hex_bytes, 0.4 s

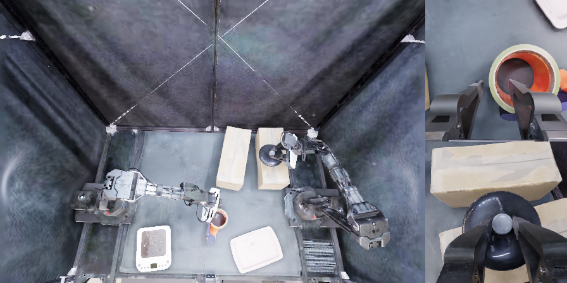R 296 928 382, -72 67 18, 25 1 97, 25. L 48 1096 148, 29 95 -10, -29 -1 -96, 35. Camera 1143, 2 90 43, 100 -2 0

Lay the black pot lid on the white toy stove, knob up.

8CD5DE8948417F27CBFFF7E18116427E983F92463C
